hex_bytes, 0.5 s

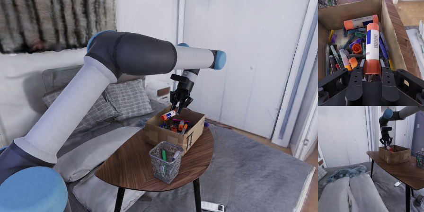R 88 424 883, -36 85 -38, -71 1 70, 25. Camera 544, 0 42 91, 100 -1 0

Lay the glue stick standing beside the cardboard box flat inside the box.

7817FE9447FE7FD807FFF
